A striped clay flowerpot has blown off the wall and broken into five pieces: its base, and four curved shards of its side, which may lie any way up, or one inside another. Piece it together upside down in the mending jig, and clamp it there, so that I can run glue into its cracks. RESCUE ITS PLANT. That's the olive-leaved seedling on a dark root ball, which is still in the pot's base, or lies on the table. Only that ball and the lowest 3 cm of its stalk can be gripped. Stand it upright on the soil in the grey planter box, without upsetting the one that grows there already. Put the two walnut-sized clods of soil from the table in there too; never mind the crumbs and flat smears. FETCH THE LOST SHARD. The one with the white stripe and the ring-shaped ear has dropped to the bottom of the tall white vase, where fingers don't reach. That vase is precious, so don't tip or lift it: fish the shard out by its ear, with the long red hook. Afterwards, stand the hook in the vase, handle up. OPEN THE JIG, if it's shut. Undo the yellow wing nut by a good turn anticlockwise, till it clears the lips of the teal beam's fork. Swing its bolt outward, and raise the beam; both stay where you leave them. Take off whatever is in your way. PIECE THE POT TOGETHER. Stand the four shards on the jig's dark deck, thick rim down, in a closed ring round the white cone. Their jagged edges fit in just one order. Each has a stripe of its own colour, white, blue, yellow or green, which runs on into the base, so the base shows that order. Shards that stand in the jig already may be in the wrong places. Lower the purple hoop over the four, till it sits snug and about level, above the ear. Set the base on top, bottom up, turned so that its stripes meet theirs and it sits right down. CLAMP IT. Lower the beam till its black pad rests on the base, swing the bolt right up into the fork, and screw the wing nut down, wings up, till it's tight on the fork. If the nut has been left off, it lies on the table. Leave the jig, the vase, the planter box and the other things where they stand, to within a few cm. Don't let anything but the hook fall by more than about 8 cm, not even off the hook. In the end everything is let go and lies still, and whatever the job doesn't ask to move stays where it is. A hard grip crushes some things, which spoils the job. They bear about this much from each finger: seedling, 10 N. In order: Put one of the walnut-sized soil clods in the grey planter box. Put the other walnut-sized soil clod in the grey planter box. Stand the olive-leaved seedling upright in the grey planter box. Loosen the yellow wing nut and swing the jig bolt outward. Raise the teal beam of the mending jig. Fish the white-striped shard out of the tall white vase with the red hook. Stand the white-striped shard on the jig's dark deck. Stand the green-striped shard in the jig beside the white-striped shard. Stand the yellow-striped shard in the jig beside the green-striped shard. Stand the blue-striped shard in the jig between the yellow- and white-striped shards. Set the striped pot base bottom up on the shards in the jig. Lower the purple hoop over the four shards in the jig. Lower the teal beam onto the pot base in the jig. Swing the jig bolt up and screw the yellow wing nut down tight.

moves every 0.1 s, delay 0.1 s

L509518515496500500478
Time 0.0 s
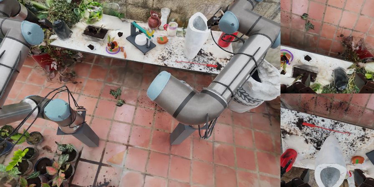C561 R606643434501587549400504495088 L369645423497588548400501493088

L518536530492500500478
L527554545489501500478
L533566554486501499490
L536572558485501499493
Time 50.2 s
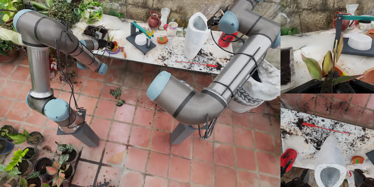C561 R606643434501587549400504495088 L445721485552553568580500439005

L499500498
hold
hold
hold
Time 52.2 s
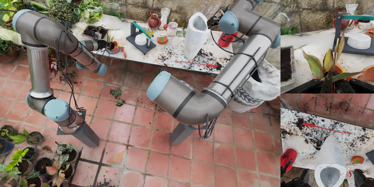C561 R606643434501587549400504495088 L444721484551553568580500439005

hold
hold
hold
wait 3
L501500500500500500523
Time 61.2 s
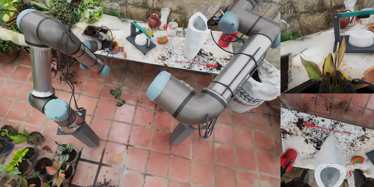C561 R606643434501587549400504495088 L447721486545553572579514440013

hold
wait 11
L500500500500500500493
L500500500500500500493
L500500500500500500493
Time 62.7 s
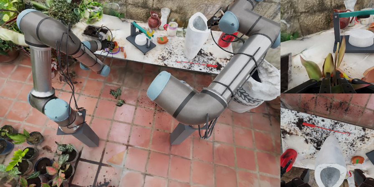C561 R606643434501587549400504495088 L447721486545553572579514440012

hold
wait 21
L500494500
L500488500
L500486500
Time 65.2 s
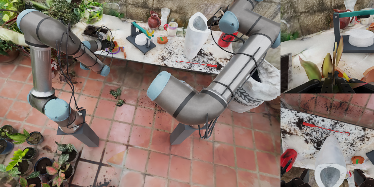C561 R606643434501587549400504495088 L447721486545553572579514440005

L500485500
L500488500
L500492500
L500495500
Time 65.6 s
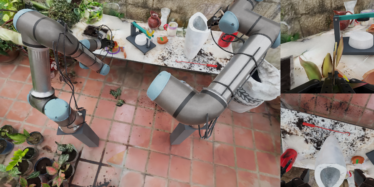C561 R606643434501587549400504495088 L447718486545553572579514440005

L500496500
L500497500
L500498500
hold
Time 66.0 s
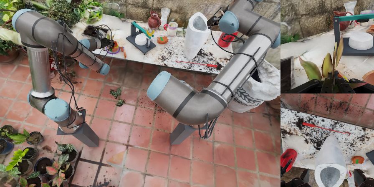C561 R606643434501587549400504495088 L447717486545553572579514440005

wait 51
L500488500
L500477500
L499466501
L498460503
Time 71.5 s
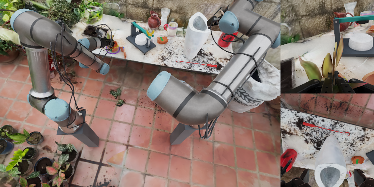C561 R606643434501587549400504495088 L447715486545554572579514440005

L491463510
L485469517
L477477525
L472483531
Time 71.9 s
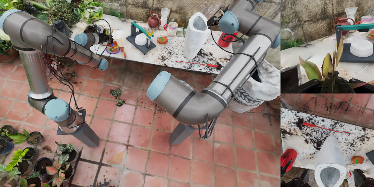C561 R606643434501587549400504495088 L445707488545554572579514440005

L468487535
L466490537
L465494538
L465496539
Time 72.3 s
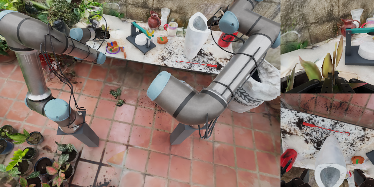C561 R606643434501587549400504495088 L438703495545553572579514440005

L465497539
L465498539
L469501533
L474505528
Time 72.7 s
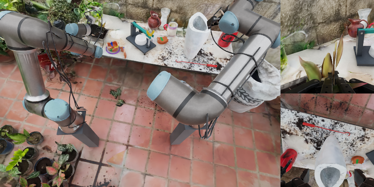C561 R606643434501587549400504495088 L430702504545553572579514440005

L482510520
L488514513
L493517507
L497518504
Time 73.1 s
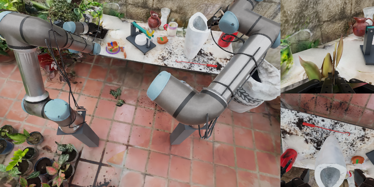C561 R606643434501587549400504495088 L425704510545553572579514440005

L498516502
L499513502
L499509501
L500506500
